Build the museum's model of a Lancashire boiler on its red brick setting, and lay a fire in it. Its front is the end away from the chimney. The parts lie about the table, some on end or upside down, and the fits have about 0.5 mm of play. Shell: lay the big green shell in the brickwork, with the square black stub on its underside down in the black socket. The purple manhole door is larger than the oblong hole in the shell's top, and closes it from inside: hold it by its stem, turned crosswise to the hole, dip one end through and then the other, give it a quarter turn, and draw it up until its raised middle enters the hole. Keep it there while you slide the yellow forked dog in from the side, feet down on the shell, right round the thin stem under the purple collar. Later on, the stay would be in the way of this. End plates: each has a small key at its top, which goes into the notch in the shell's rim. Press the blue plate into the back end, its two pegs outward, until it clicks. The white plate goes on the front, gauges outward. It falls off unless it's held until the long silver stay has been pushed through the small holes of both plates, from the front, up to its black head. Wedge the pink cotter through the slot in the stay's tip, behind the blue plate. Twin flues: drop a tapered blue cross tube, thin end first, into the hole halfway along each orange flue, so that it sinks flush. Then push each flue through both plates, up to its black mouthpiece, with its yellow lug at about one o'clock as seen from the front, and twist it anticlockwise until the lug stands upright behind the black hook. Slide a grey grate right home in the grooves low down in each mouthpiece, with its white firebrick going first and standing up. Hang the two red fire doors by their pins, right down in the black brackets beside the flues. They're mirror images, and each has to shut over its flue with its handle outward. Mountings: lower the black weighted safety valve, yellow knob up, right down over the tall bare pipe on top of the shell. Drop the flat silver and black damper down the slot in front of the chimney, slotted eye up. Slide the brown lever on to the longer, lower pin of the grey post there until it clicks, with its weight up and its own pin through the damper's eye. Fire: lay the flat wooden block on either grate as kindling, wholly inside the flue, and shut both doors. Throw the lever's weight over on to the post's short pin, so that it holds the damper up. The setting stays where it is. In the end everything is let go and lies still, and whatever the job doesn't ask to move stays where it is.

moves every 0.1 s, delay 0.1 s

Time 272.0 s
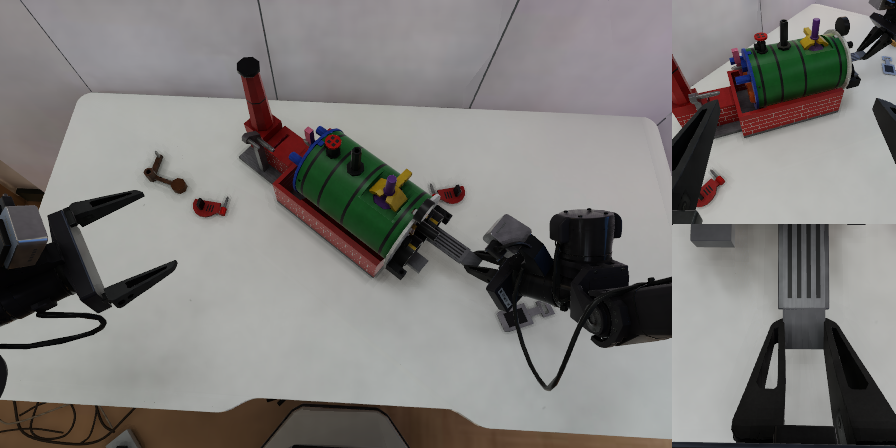C567 R556663306448572546566500575025 L452612300585514551552500415097

R497501502
R497501503
R498501502
hold
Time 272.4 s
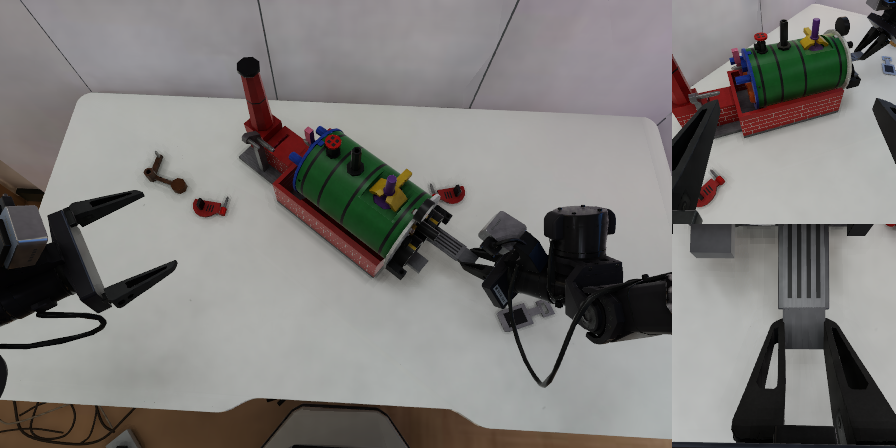C567 R555663307448572546566500575025 L452612300585514551552500415097

hold
hold
R499501501501501501508
R497501502503500502500
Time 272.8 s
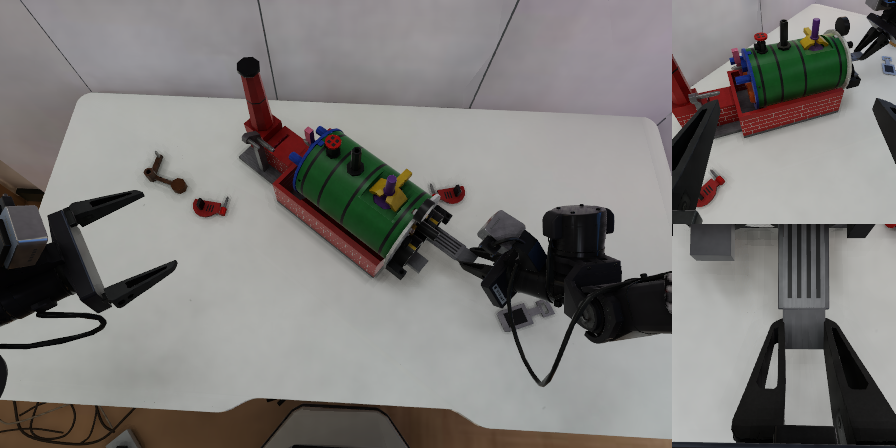C567 R555663307448572546567500575025 L452612300585514551552500415097

R496501503503500502500
R496500504
R495500504
R494500505
